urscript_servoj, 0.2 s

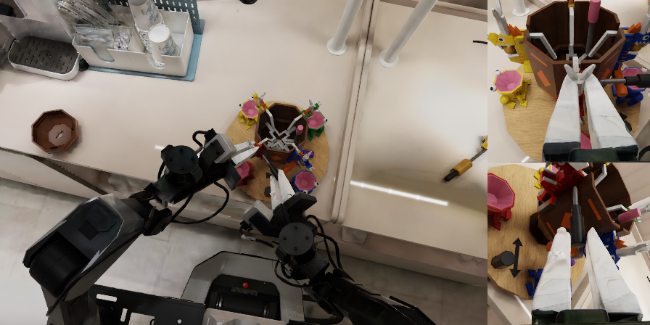R joints 52 115 -43 -51 -29 -43, 361 -14 171, 87 34 -36, 49 -50 72, 12. L joints -28 116 -45 -56 -18 6, 412 53 185, 65 -69 -31, -73 -69 0, 10. Camera 164 24 935, 27 5 -96, 17 -99 0
servoj([0.9042, 2.0078, -0.7512, -0.8862, -0.5006, -0.7514]) # right
rq_move(223) # right
servoj([-0.4895, 2.0172, -0.7883, -0.9756, -0.3105, 0.1012]) # left
rq_move(229) # left

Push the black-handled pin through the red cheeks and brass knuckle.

servoj([0.8946, 2.0175, -0.7445, -0.9117, -0.4887, -0.7636]) # right
rq_move(255) # right
rq_move(255) # left
